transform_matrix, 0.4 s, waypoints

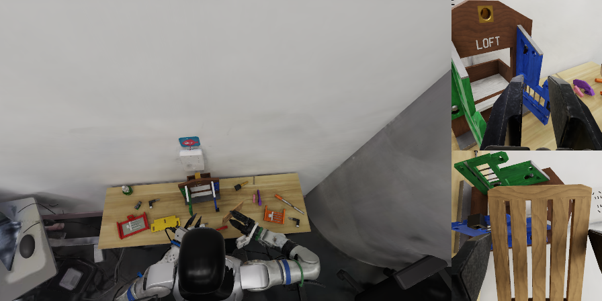R 208 -87 195, 54 84 -9, 23 -4 97, 75. L 203 52 209, 87 -49 -8, -49 -87 2, 17. Camera 30 -40 1205, 43 -2 -90, -1 -100 2
right matrix: -0.812 0.228 0.537 0.208 0.543 -0.040 0.839 -0.087 0.213 0.973 -0.092 0.195; gripper: 0.075
left matrix: 0.074 -0.487 0.870 0.203 -0.022 -0.873 -0.487 0.052 0.997 0.017 -0.076 0.209; gripper: 0.017

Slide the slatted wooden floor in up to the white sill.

right matrix: -0.916 -0.115 0.385 0.194 0.375 0.103 0.921 -0.046 -0.146 0.988 -0.051 0.186; gripper: 0.034
left matrix: 0.079 -0.485 0.871 0.202 -0.008 -0.874 -0.485 0.052 0.997 0.031 -0.073 0.211
